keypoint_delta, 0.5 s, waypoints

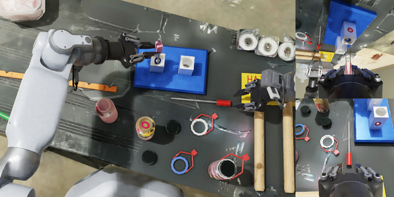R 268 1071 235, -43 90 4, 10 1 99, 32. L 25 958 356, 82 53 21, -25 1 97, 18. Camera 1134, 0 98 22, 100 0 0

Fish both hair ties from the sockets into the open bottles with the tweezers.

R499500500502501500502501500 L464428463504498484495499518
